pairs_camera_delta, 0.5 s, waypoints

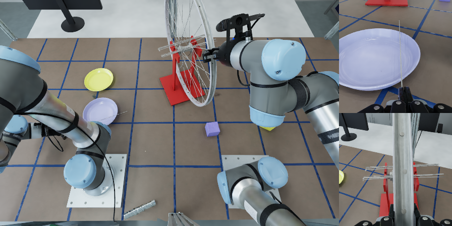R 143 -213 617, -26 -35 90, 94 -31 15, 24. L -490 74 963, 76 -3 65, 39 82 -42, 4. Camera 942, 0 -46 -89

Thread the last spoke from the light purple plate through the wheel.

R: position x=+0 y=+0 z=+0 rotation rx=+0.0 ry=+0.0 rz=-0.1 grip=-24 | L: position x=+55 y=-159 z=-90 rotation rx=-0.7 ry=-0.6 rz=+1.0 grip=-4
